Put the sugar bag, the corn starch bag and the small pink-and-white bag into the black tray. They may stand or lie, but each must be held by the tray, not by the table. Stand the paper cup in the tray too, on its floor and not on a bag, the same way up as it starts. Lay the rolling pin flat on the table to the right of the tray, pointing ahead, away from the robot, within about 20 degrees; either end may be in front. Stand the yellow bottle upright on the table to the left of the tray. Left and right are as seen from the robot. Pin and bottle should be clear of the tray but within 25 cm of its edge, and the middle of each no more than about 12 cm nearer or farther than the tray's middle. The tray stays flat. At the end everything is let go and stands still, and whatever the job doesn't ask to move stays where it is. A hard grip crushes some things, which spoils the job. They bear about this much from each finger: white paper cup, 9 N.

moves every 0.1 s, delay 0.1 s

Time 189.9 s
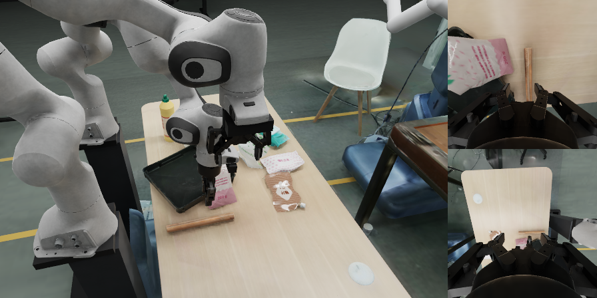C539 R506623392500600500403500477085e391523387 L488698441484598487518490402057e424552479

L532481537488508516500
L533483537489507514500
L535487543489507514500
L535488544489507515500
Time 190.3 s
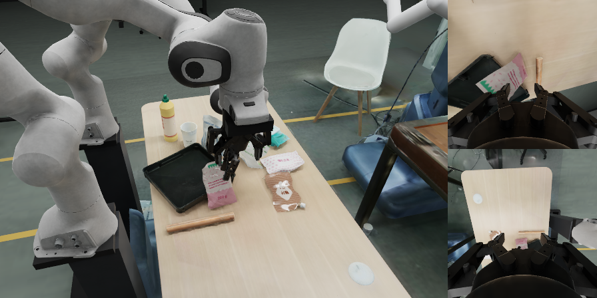C539 R506623392500600500403500477085e391523387 L501691459463589474511477403057e436558495

L526497530491508516500
L519504519491508516500
L509511504493506512500
L506511500495504508500
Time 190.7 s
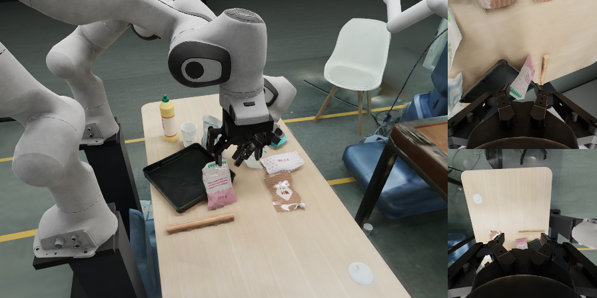C539 R506623392500600500403500477085e391523387 L508693469442575469508467406057e446573503

L502503498498502503500
L501498498
L500497499
L499498499
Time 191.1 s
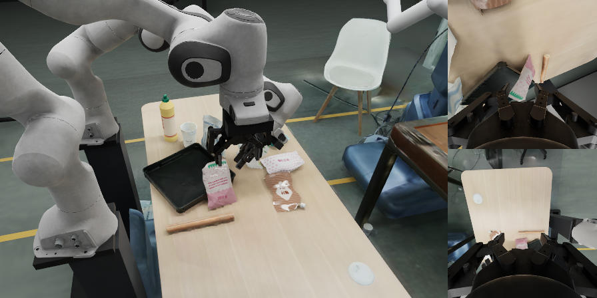C539 R506623392500600500403500477085e391523387 L509694469440574469507466406057e449580504

hold
L500498499
hold
hold
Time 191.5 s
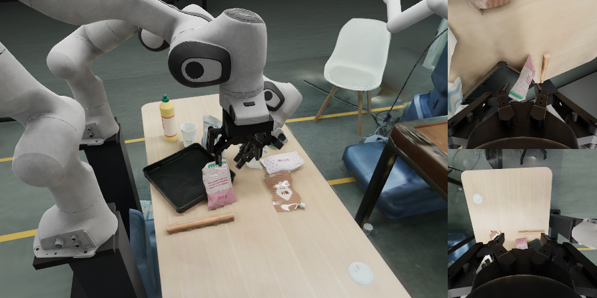C539 R506623392500600500403500477085e391523387 L509693469440574469507466406057e449579504

hold
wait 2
L495506498498502499500
L490512496496503498500
L483521493495504498500
